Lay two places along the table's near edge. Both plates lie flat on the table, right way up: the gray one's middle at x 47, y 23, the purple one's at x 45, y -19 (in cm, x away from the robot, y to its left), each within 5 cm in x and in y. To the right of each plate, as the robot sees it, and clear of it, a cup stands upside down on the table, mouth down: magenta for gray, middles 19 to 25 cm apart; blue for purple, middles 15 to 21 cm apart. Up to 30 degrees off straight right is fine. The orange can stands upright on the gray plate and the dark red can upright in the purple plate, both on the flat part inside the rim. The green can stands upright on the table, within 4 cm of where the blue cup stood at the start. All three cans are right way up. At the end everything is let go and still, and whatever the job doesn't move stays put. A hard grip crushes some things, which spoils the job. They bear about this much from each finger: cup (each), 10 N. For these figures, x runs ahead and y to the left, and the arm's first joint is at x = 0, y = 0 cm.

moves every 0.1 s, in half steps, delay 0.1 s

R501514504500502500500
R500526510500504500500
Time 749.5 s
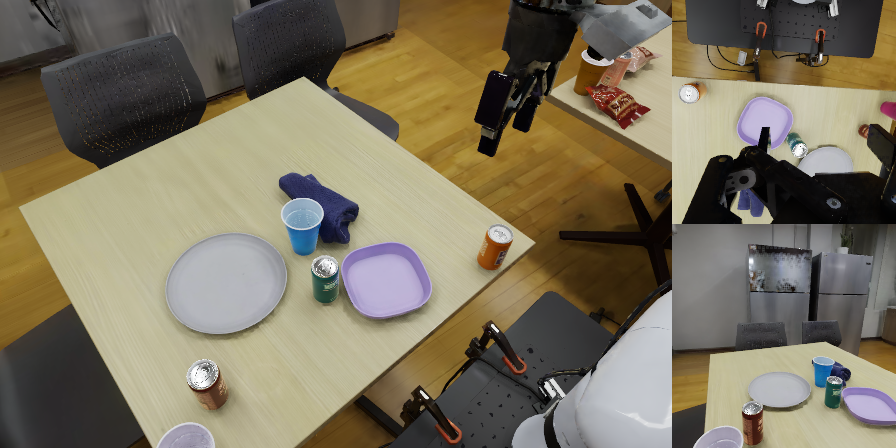C550 R555602365494598481432482429087e615544274

R500554520500508503460
R501576529501512504460
R504576529501512504460
R505582531500514503460
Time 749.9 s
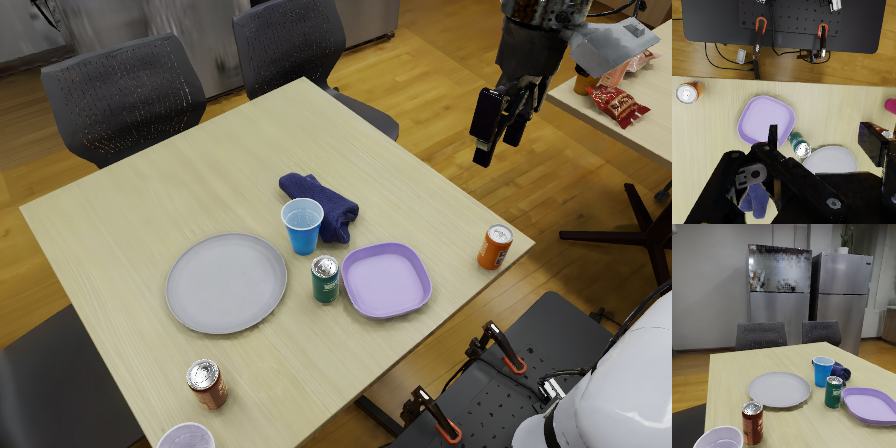C550 R554611368492598481430481431065e615543274

R504584532501516504466
R502586533501516504476
R503592535501516504486
R503594535501516504495
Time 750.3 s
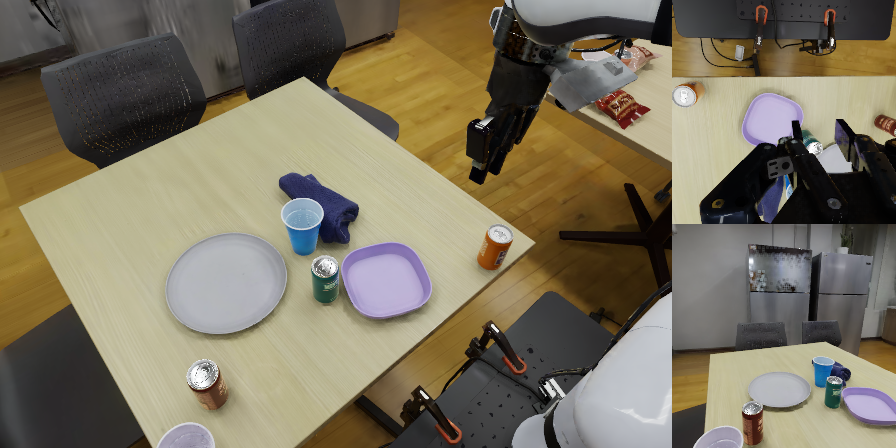C550 R554623372489598482426480436031e613542277

R502590533499516506500
R502592533499516506500
R500592534499518506500
R499590533499516506500
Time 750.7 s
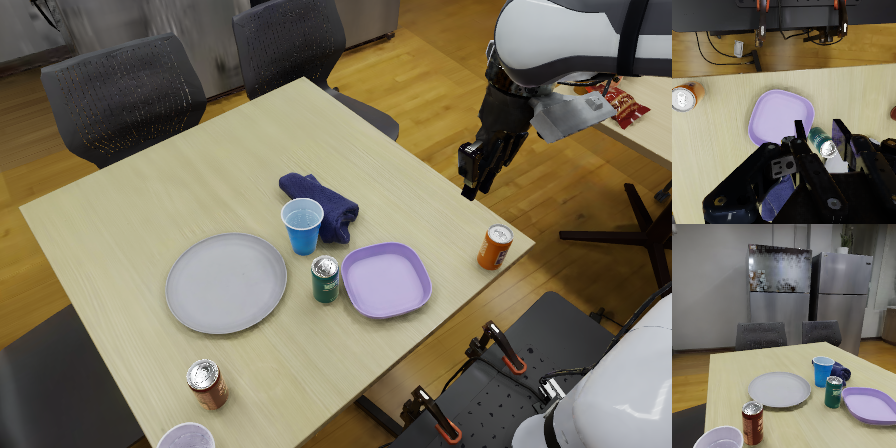C550 R555637377486598484422479441031e610540281

R499590533499516506500
R500592534499516506500
R500590534499516506500
R502594536499514506500
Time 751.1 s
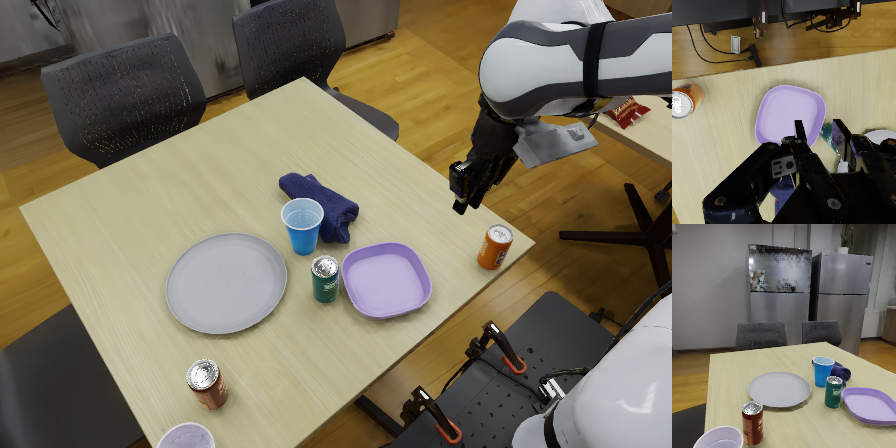C550 R555650381483597485418478448031e606538288

R500596537499514506500
R500592537499512506500
R500594537499512506500
R498596538499512506500
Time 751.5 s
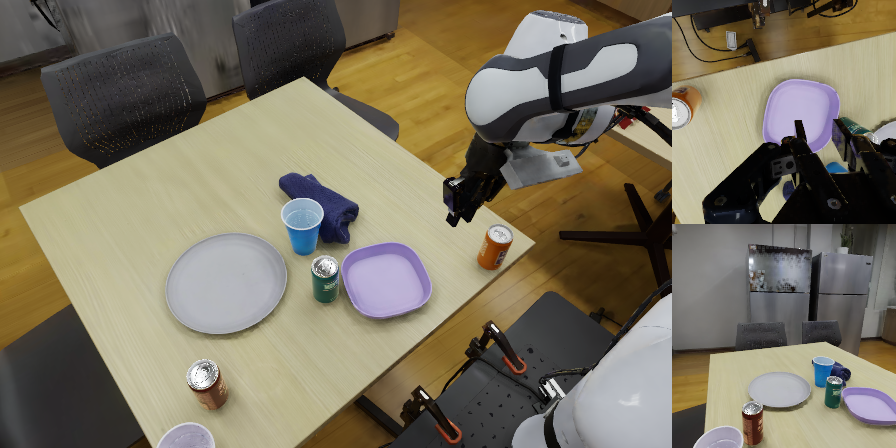C550 R555663385480597486415475454031e599536298

R500594537499512506500
R501598539500512503500
R504598542500510503500
R505596544501510502500
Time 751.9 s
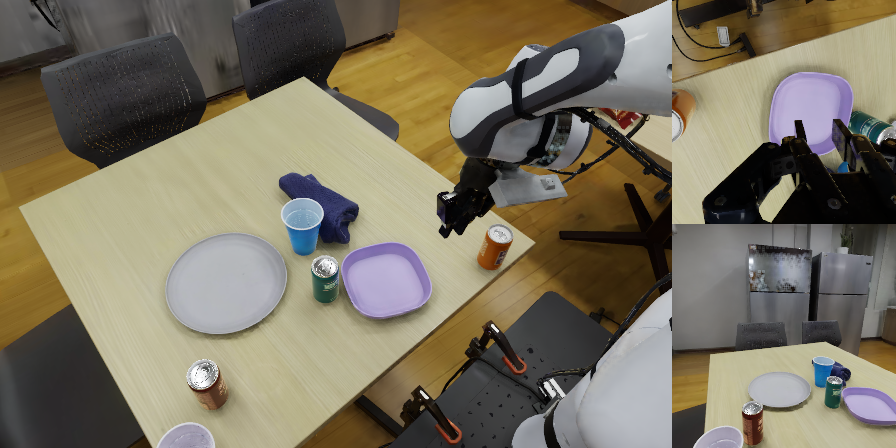C550 R554676389475596487413472461031e591536310

R506596548501510502500
R505598551502510499500
R506596552502510499500
R504590549502508499500
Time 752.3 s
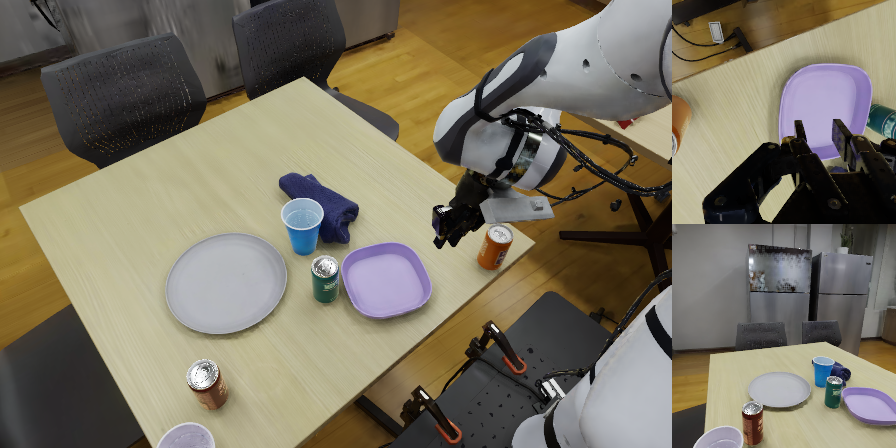C550 R555689393472595489411470467031e579540322

R503580545502506499500
R502568540502506499500
R502556536
R502544533503504500500
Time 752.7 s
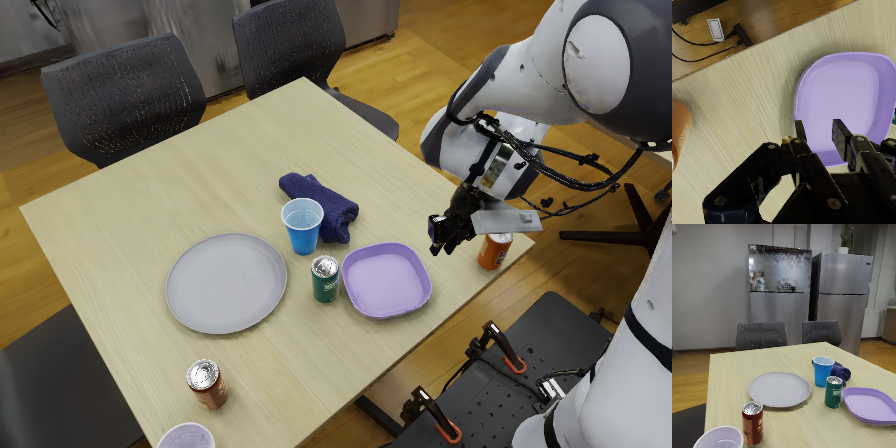C550 R555699396472595489409470470031e570545332

R501534529
R502528526504504502500
R501524524
R499524523
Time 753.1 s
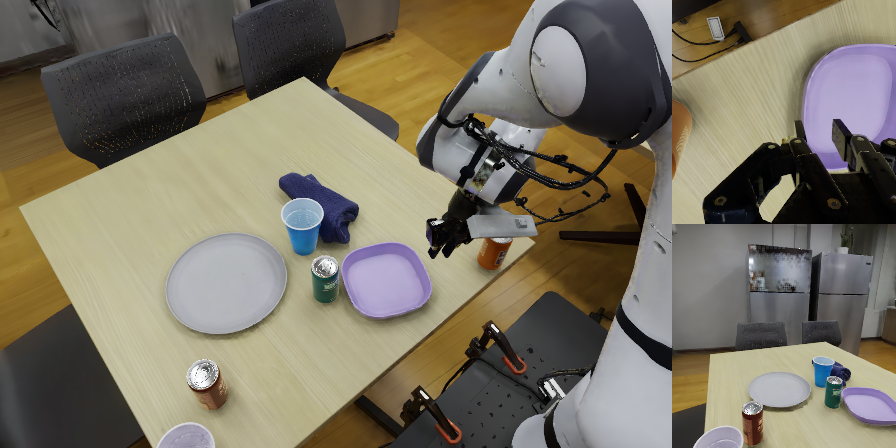C550 R555704398472595489409470472031e567548336

R501522522
R501522522503502500500
R500516520
R500512517
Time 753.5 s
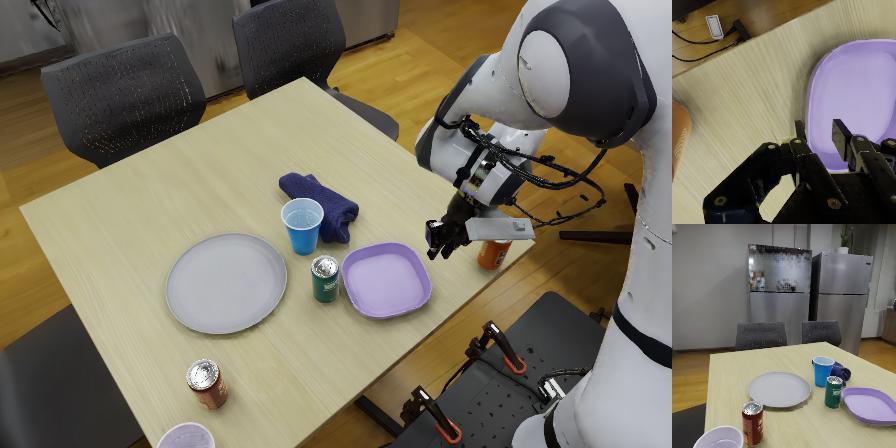C550 R555706399471595490409470473031e566549339

R499508516
R499504516
R501504514
R501504514
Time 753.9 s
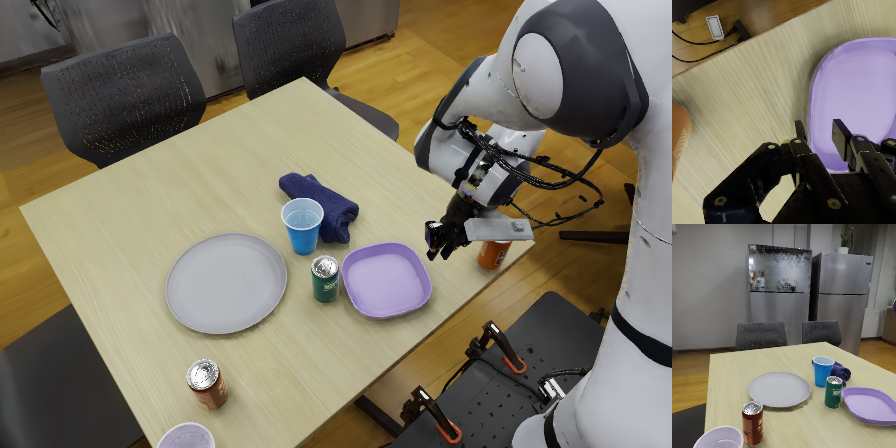C550 R555707399471595490409470473031e565550339

R501504512
R500504507
R501502504
hold
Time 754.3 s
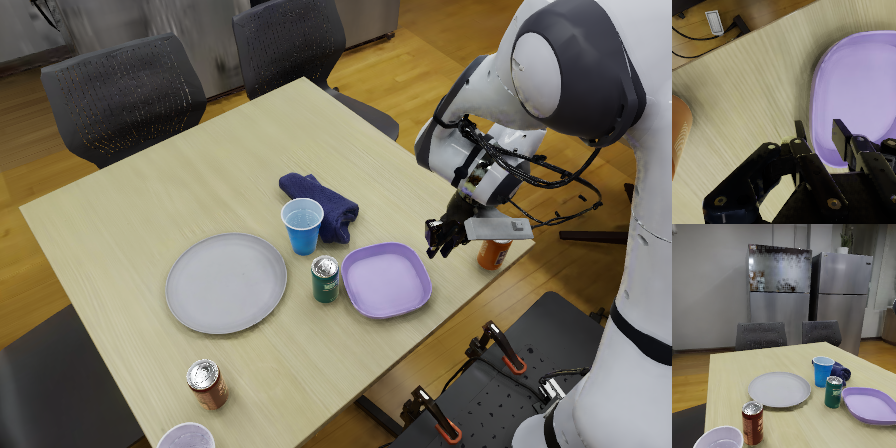C550 R555707401471595491409470473031e565550340

hold
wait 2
R496506498
R492514499
R486534498500498500500
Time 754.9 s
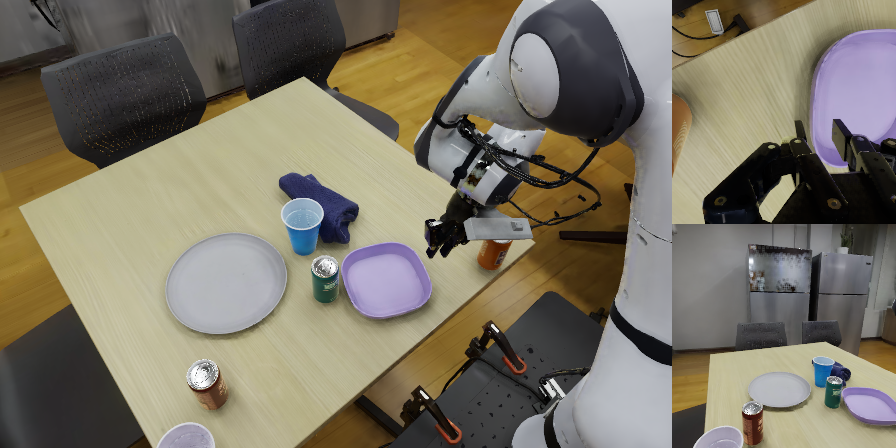C550 R554708401471595491409469473031e565551341

R482552499
R480564497
R482570499
R487562499
